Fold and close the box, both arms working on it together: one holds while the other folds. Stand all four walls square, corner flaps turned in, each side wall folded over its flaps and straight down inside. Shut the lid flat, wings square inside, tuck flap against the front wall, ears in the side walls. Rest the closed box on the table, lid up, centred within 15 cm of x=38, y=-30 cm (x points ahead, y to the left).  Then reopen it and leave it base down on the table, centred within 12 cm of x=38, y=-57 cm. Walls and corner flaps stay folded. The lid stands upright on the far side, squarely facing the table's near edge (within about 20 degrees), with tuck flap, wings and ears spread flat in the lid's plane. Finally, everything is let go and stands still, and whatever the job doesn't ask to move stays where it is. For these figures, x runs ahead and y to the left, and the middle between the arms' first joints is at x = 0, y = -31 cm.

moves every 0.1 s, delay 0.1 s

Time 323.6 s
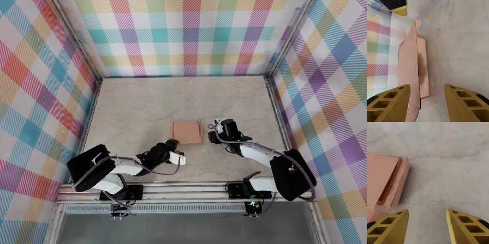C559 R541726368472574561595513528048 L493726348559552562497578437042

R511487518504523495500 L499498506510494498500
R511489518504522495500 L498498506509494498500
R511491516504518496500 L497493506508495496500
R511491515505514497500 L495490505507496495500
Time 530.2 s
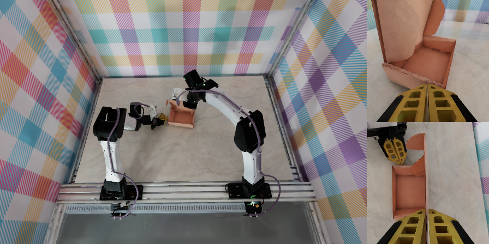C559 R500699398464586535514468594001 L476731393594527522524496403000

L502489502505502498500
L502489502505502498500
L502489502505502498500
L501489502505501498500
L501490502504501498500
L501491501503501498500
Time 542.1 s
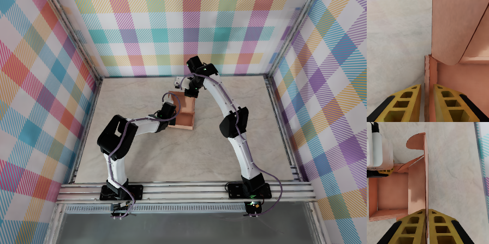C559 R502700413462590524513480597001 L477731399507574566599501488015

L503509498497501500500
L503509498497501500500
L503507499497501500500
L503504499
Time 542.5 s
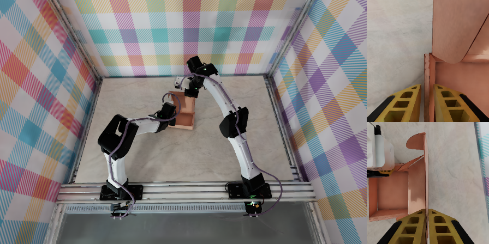C559 R502700413462590524513480597001 L477733399507575565599502488015

hold
hold
L499501498
L499501498
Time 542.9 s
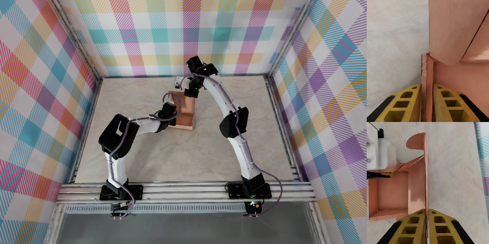C559 R502700413462590524513480597001 L478733399508576565599501487015

hold
hold
hold
hold
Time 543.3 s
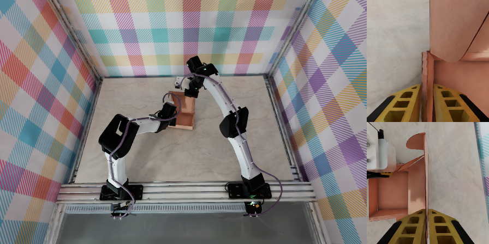C559 R502700413462590524513480597001 L477733398507576564599501487015

hold
L500499501500500500495
L500499501500500500495
hold
hold
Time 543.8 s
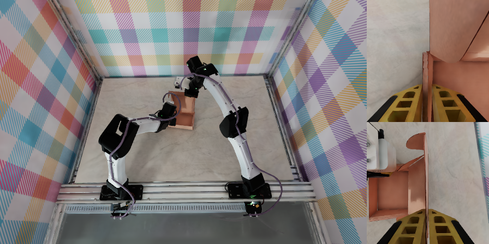C559 R502700413462590524513480597001 L478733398507576564599501487011

hold
hold
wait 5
L500500500500500500489
L500500500500500500489
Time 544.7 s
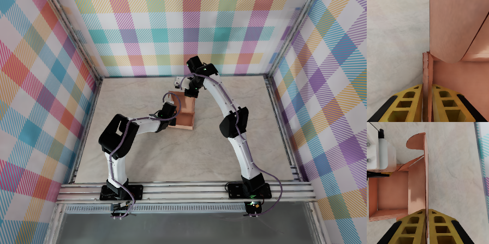C559 R502699413462590524513479597001 L478733398507576564599501487009

L500500500500500500495
L500500500500500500495
L500500500500500500495
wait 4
L500500500500500500514
L500500500500500500507
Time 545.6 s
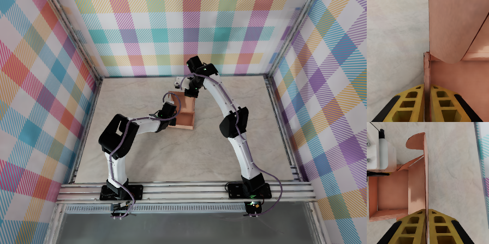C559 R502699413462589524513479597001 L478733398508576564599501487007

hold
hold
hold
hold
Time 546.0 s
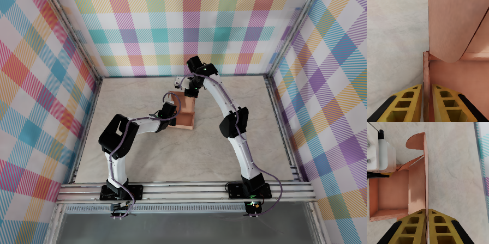C559 R502699413462589524514480597001 L478733398508576564599501487013

hold
L500500500500500500512
L500500500500500500512
L500500500500500500507
hold
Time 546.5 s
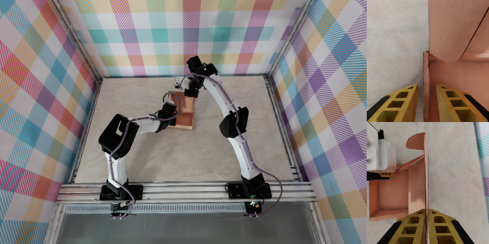C559 R502699413462589524514480597001 L478733398508576564599501487024

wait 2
L499496498
L499492497501500500500
L498489496
L498484495503500500500
L499479493505500499500
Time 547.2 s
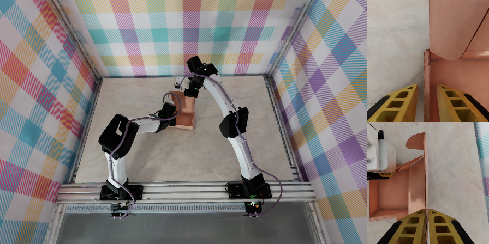C559 R502699413462589524514480597001 L477733398507577563599502487024

L499474491506500499500
L499473489507500499500
L498476487507499500500
L512483482508499500500
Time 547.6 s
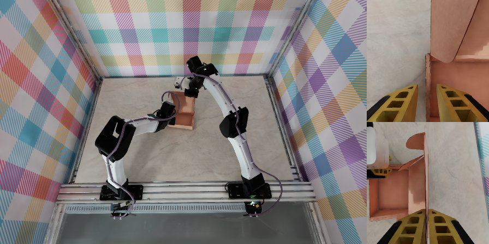C559 R502699413462589524514480597001 L477728398508575566599500487024

L527487478509500500500
L533488478510500499500
L535488484509499498500
L533490491507497499500
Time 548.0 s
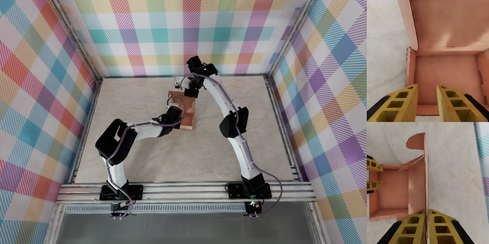C559 R502699413462589524514480597001 L485727391510572569599502484024

L535493495506496499500
L539495497505496500500
L526498495503497501500
L520500494502497502500
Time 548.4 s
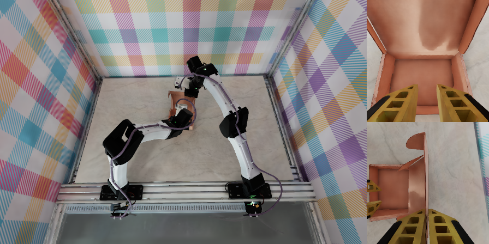C559 R502699413462589524514480597001 L499724390512568572599499485024

L517501494501497503500
L520501495501497503500
L517501493501498502500
L512503495500498503500
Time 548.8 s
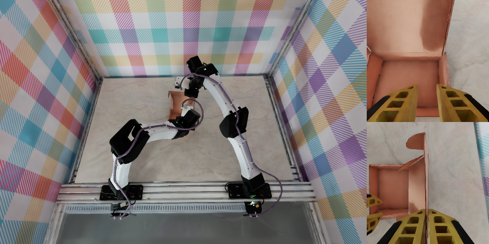C559 R502699413462589524514480597001 L505724390511568572599499486024

L508504498499498503500
L509504500499498503500
L507503497499499503500
L507503496499499503500
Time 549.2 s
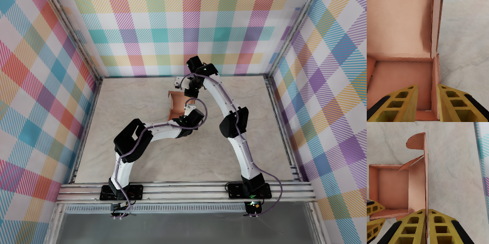C559 R502699413462589524514480597001 L508725390510569571599499487024

L508503496499500503500
L509504497499500503500
L510505496498500503500
L508505495498500503500
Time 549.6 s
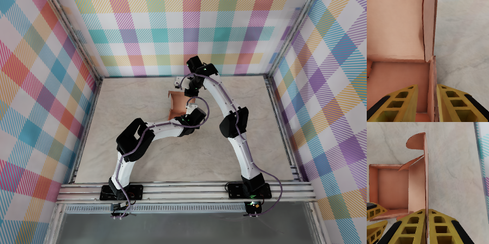C559 R502699413462589524513480597001 L510725392509570570599500488024

L506504494499500503500
L503504493
L503504493
L503503494
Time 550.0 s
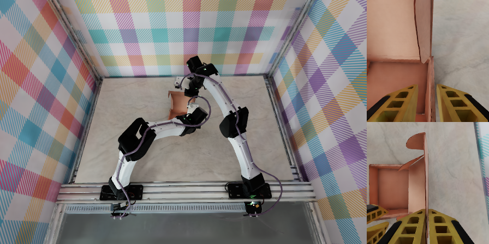C559 R502699413462589524513480597001 L510725392508571570599500489024

L504503494
L503502495
L501501498
L498499501
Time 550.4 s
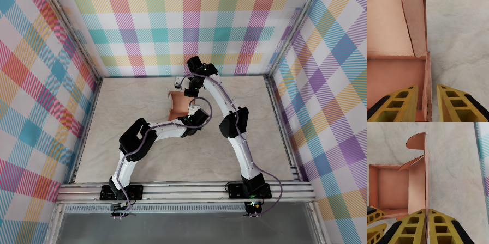C559 R502699413462589524513480597001 L512726390508572569599501487024

L498498502
L499499501
hold
hold
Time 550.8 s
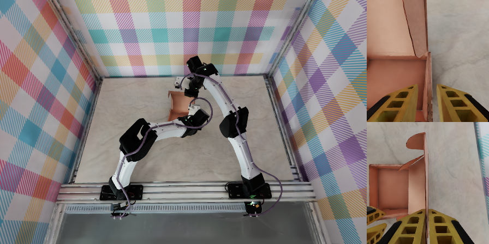C559 R502699413462589524513480597001 L512726390507571570599502488024

hold
L500504503499501500500
L500508505498502500500
L500511508497503500500
L501512508496504500500
L501508508497504499500
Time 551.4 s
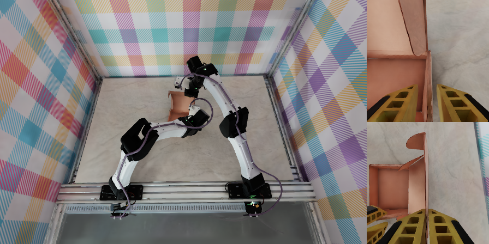C559 R502699413462589524513480597001 L512728390506572569599503488024

L501506507497503499500
L502506505497503499500
L503508504497503499495
L501510504497503499495
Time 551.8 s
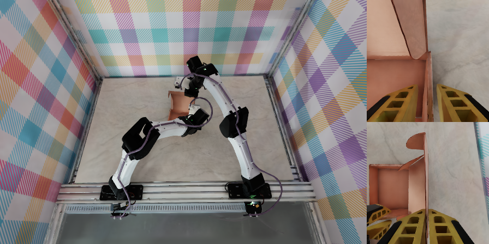C559 R502699413462589524513480597001 L512730392507573568599503487023

L500509503497503499495
L500507503498503499500
L501505503499503499500
L501505503499503499500
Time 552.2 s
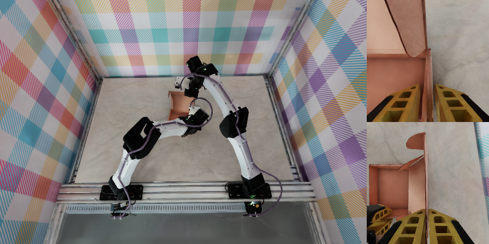C559 R502699413462589524513480597001 L512732392507574566599503487018

L501505503
L501504503
L501503504
L501502504
L501502503
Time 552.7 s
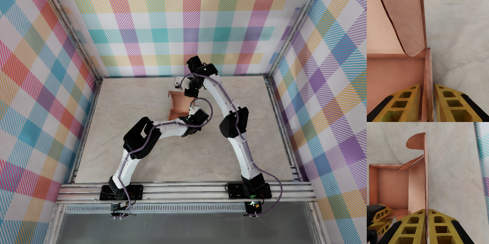C559 R502699413462589524513480597001 L512732392507575566599503486018

L501502502
L501502500
L500503499
L499502499
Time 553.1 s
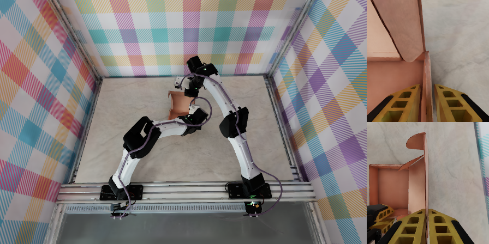C559 R502699413462589524513480597001 L513732393510575566599501484018

L498502499
L498502499
L498502499
L498502498
L498502498
L498502499
L498502499
L498501499
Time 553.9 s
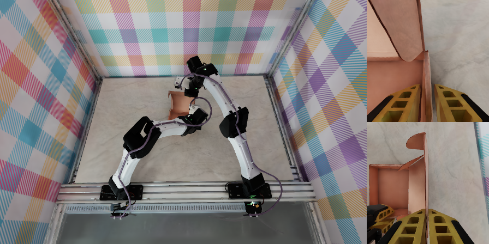C559 R502699413462589524513480597001 L512733392510575566599502484018

hold
hold
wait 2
L500499500500499500492
L500499500500498500492
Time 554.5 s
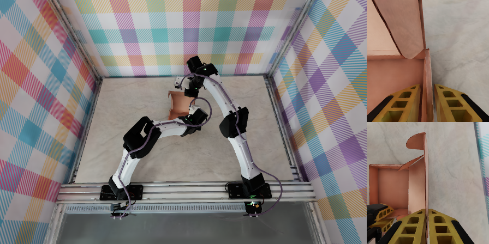C559 R502699413462589524513480597001 L512733392509575565599502484015

L500499500500498500493
hold
L500499501500498500492
R502501499 L500499500500498501493
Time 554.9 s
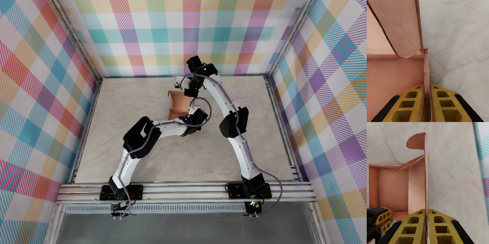C559 R501699414461589524514479597001 L512733392510575565599501485007

R502501499 L500499500500498501495
R502501499 L500499501500498501495
R502501499 L500499500500498501495
R502501499
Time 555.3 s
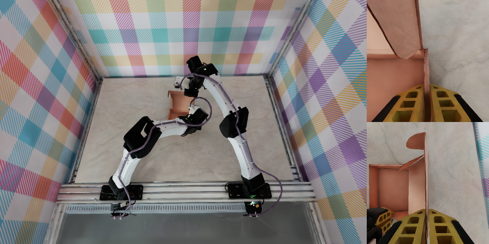C559 R501699414461589524513479597001 L512733393509575565599501485006

hold
L497499501
L498499501
L499499501
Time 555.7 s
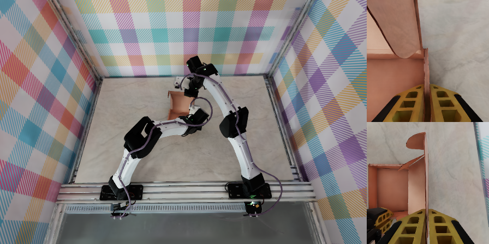C559 R501699413462589524513479597001 L513733392508576565599501486006

L499499502
L499499502
L499499502
L499498502
L500498502
L500498502
L500499501
L500499501
hold
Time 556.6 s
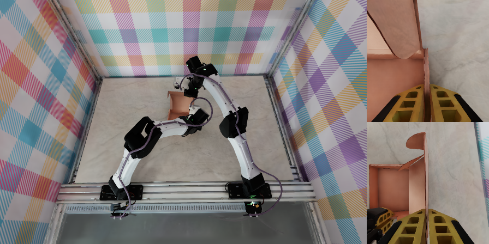C559 R501699413462589524512479597001 L512733392507575565599502486006

hold
L500499501501500500514
L500499501501500500507
hold
L503501499
L503501499
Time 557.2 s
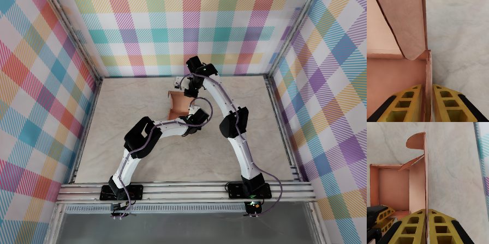C559 R502699413463589524514480597001 L512733393506575566599503488013

L503501499
L503501499
L503501499499502499512
L503501499499502499512
L503501499499502499507
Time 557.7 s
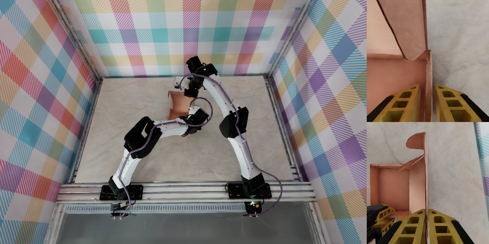C559 R502699413463590524514480597001 L511733393506575566599503488021

L503501499
L503501499
L502500499
L500492497502502499500
